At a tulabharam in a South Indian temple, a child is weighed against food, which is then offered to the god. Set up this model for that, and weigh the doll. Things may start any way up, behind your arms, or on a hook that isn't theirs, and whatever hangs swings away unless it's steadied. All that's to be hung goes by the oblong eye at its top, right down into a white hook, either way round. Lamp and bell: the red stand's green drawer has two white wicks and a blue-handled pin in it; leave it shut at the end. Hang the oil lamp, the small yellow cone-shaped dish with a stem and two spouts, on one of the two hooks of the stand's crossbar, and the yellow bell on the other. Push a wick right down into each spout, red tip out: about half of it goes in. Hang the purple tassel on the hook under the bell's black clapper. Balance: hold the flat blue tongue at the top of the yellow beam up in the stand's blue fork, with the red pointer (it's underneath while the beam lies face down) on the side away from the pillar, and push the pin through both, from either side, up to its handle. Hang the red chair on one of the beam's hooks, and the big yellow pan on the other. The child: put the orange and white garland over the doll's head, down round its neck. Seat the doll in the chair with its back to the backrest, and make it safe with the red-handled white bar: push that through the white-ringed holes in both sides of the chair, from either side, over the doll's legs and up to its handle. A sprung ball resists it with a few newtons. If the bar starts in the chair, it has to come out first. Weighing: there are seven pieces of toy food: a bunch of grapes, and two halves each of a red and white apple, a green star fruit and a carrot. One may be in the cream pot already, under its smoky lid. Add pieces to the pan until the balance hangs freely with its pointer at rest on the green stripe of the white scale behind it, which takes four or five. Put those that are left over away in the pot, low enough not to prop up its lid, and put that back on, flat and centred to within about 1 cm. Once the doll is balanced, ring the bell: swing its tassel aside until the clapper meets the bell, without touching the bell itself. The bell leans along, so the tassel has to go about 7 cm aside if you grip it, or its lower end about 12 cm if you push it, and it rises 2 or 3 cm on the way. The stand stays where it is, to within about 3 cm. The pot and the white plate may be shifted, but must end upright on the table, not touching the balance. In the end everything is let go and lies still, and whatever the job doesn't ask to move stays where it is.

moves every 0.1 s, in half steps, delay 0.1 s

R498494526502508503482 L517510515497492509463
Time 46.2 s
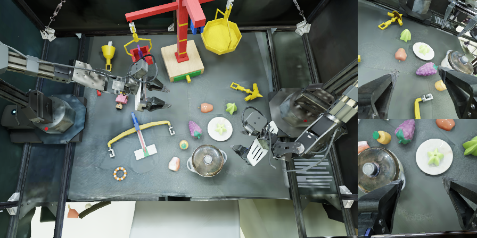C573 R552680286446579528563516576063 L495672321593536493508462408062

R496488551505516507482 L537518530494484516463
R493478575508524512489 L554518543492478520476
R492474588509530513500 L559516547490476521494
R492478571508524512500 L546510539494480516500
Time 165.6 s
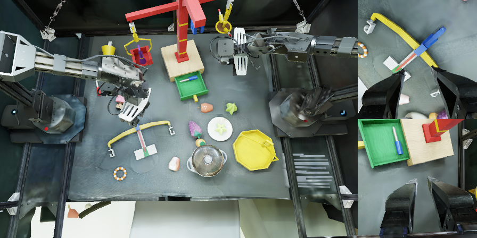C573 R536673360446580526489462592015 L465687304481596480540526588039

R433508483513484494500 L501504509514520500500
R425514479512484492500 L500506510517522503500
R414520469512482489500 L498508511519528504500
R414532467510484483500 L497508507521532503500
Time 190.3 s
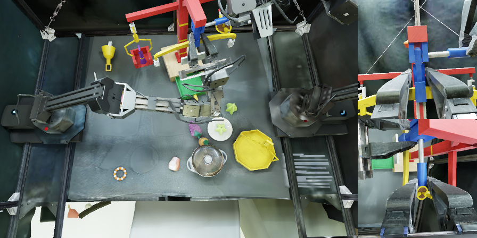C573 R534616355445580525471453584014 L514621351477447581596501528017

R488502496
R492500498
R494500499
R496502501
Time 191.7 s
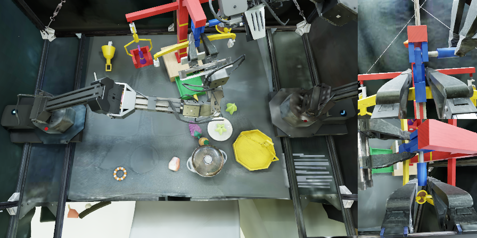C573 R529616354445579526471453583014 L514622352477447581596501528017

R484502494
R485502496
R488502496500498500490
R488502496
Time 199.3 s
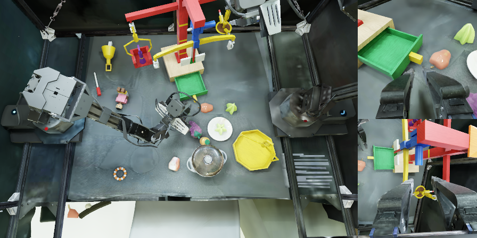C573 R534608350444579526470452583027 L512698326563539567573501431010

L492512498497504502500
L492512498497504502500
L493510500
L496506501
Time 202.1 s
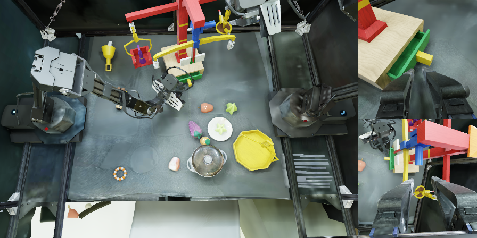C573 R534608350444579526470452583027 L508704352564541565571501430010

L495500513
L497496514
L496496512
L495496518
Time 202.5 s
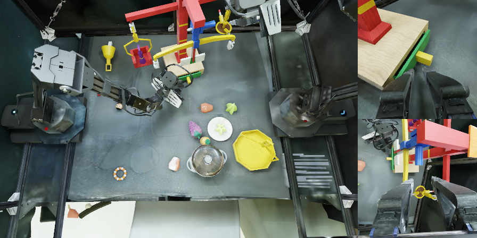C573 R534608350444579526470452583027 L507704354564541565571501429010

L496496515
L495498511
L497498509
L497496507
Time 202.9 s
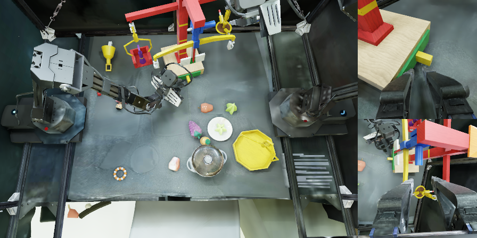C573 R534608350444579526470452583027 L507704355564541564570501429010

L496498508
L496498508
L496498508
L498498508
L497498507
L497498507
L497500507
L498498508
L497500507
L497500507
L497498507
L497500507
L499498506
L499498506
L499500506
L499498506
L499500506
L499500506
L499500506
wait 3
L499500506
L494494487
L490488471
L475482449498500501500
L466478429497500502500
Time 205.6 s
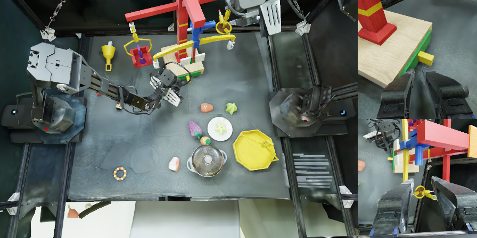C573 R534608350444579526470452583027 L504701354563541566573499432009

L449488426492498506500
L440496420487496509500
L441504421483498511500
L441504421485498513500
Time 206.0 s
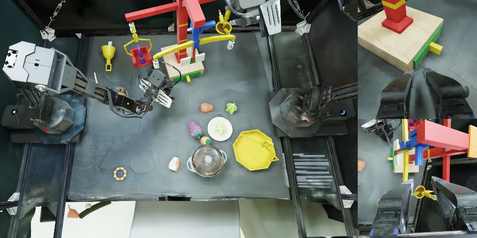C573 R534608350444579526470452583027 L492698350555547570580497440010

L437508422483500514500
L437508422483502514500
L435506426485500513540
L433506430485496513540
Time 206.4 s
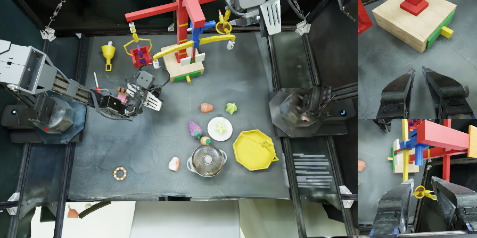C573 R534608350444579526470452583027 L479697344546556569585496447022

L432506433485496510540
L430506434485496510521
L427508436487494509509
L431510438487496509500
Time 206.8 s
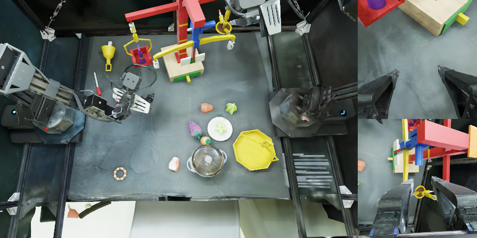C573 R534608350444579526470452583027 L466695338536564568590494457062

L428512438489498512500
L429510439492500513500
L440512444493502512500
L448510453497502509500
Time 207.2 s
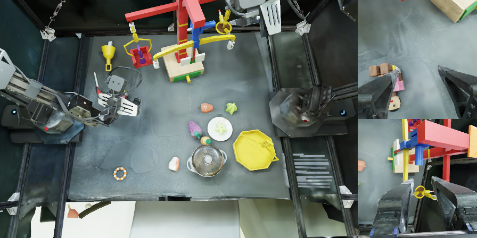C573 R534608350444579526470452583027 L453695332528569567594495465062

L456510460498500508500
L464510464500500507500
L472510466499502506500
L482512471499508506500
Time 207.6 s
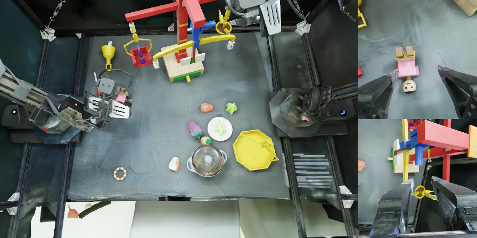C573 R534608350444579526470452583027 L445695330522570568596496473062

L486512473499508506500
L489510473501508504500
L489510473501508504500
L489510473501508504500
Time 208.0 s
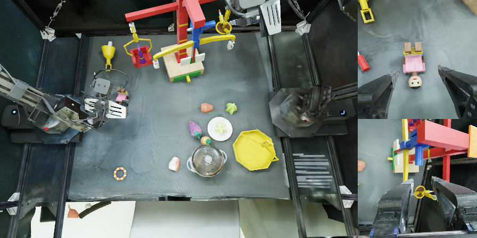C573 R534608350444579526470452583027 L442694329520571568597496476062

L488510475501508504500
L488510475501508504500
L493512476501510504500
L500512478502512506500
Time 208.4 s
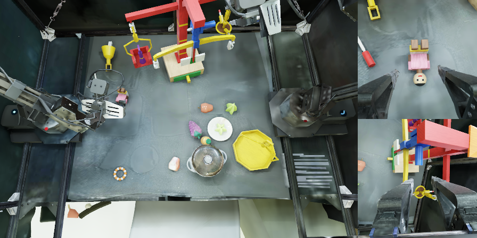C573 R534608350444579526470452583027 L440694329518571568598496479062

L504512478502512506500
L504512478502512506500
L506512477501514504500
L509510477502514503500
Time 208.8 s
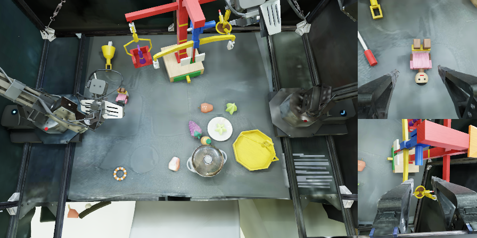C573 R534608350444579526470452583027 L439694328518572568598496479062

L506510481502512503500
L503506491501506502500
L502504496
hold
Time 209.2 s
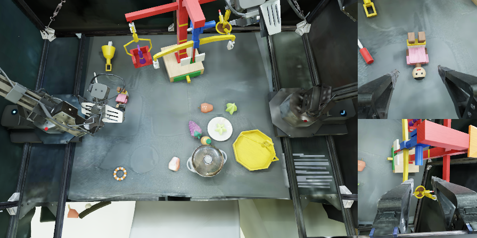C573 R534608350444579526470452583027 L440696326520571567596498474062

hold
hold
hold
L501510509
L504520519499498503500
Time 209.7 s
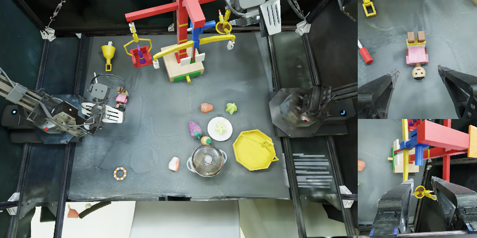C573 R534608350444579526470452583027 L440696326521571567596497473062

L505530528
L504532534
L502526528501496502500
L500522522
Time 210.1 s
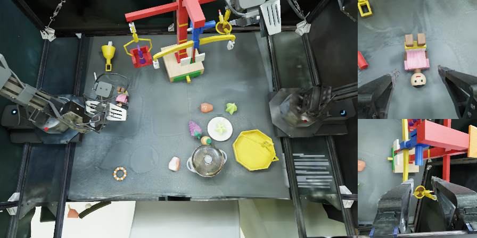C573 R534608350444579526470452583027 L442701330519572567597498475062

L501518519
L500518517
L500514517498496501500
L499510513
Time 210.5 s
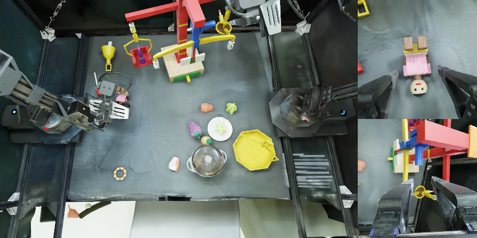C573 R534608350444579526470452583027 L443704333518572567597499475062

L496510512
L499510513
L500510514
L498508511
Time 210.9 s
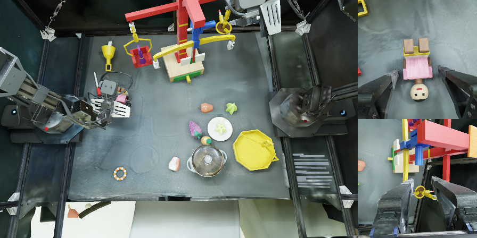C573 R534608350444579526470452583027 L443706334518572567597499476062

L497504507
L496502505
L495500503
L493500505
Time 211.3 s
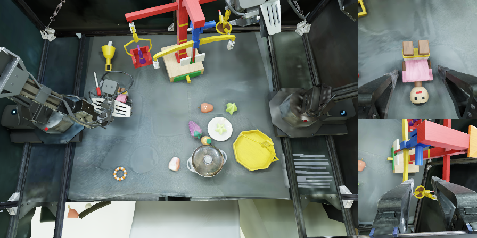C573 R534608350444579526470452583027 L443706335518572567597499476062

L493500505501498502460
L495502503501498502460
L495502503500498500460
L497500502498498501460
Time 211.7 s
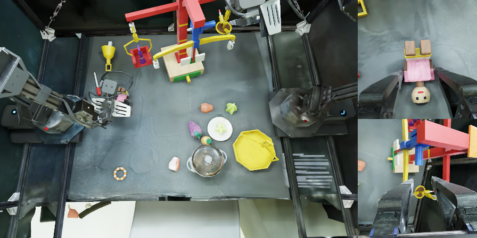C573 R534608350444579526470452583027 L443706335518572568597499476045

L497502502498498501460
L498500501500498500460
hold
hold
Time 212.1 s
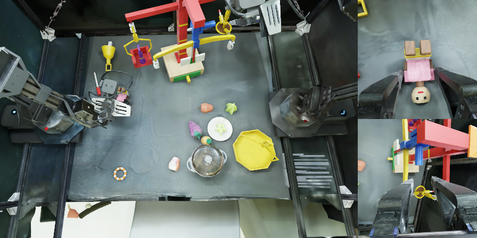C573 R534608350444579526470452583027 L443706335517572568597499477045

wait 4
L500484500
L504468499
L505452497493494497490
L509444496488488493490
L518460490477480487490
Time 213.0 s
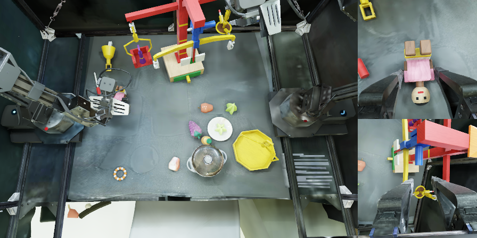C573 R534608350444579526470452583027 L441701335513574566598501480045

L523478484470474484490
L531488481468472481490
L536490482466472479490
L546488483467474477490
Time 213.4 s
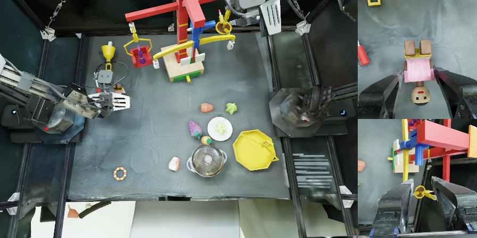C573 R534608350444579526470452583027 L442700333508585553600493498045

L553484486466474472490
L560480488470476470490
L565476492471476469490
L567472495471476469490
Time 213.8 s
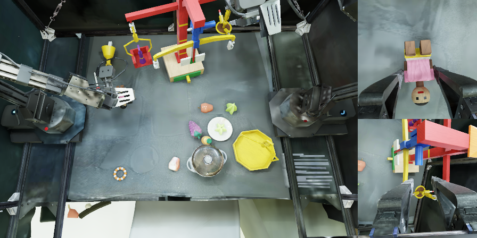C573 R534608350444579526470452583027 L449699330511592537597481517045

L568470497473474468490
L570468496470474467490
L570468493470476467490
L570468493470476470490
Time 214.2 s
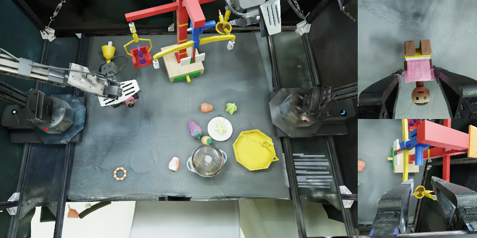C573 R534608350444579526470452583027 L457697329520596522589473537045

L570470489468476471490
L570474486468476474490
L571478483466478475490
L570480481464478476490
